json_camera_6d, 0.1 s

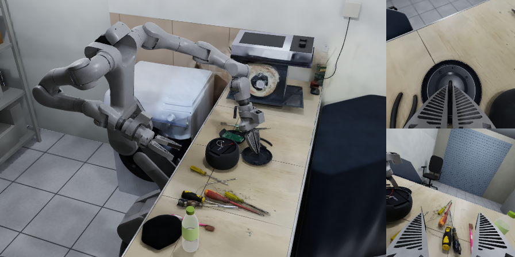R -75 97 1660, 89 45 -6, -20 27 -94, 119. L 307 107 1955, 26 93 24, -77 35 -53, 7. Camera 1230, 0 -83 -56
{"right": {"position": [-0.075, 0.097, 1.660], "rotation": [0.411, -0.850, -0.329, -0.202, 0.267, -0.942], "gripper": 0.119}, "left": {"position": [0.307, 0.107, 1.955], "rotation": [0.578, 0.048, -0.815, -0.773, 0.354, -0.527], "gripper": 0.007}}

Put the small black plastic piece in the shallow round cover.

{"right": {"position": [-0.075, 0.097, 1.660], "rotation": [0.411, -0.850, -0.329, -0.202, 0.267, -0.942], "gripper": 0.119}, "left": {"position": [0.309, 0.115, 1.960], "rotation": [0.580, 0.045, -0.813, -0.770, 0.355, -0.530], "gripper": 0.000}}
